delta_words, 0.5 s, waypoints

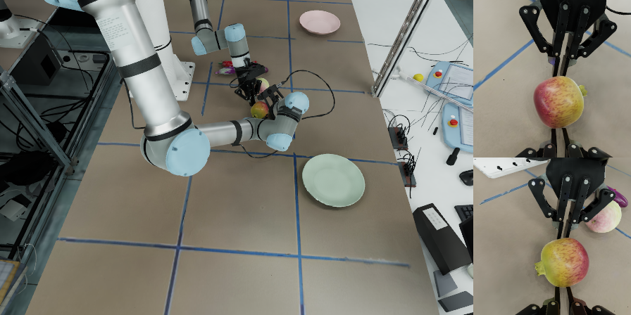R 138 961 884, -21 82 54, 80 -17 57, 12. L 79 960 971, 26 89 -36, -81 0 -59, 11. Camera 1001, 1 82 58, 100 -1 0

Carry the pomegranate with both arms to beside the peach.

R right 4 down 1 near 3 tipaway 0 close 1 L left 4 up 2 away 3 tipnear 1 open 1
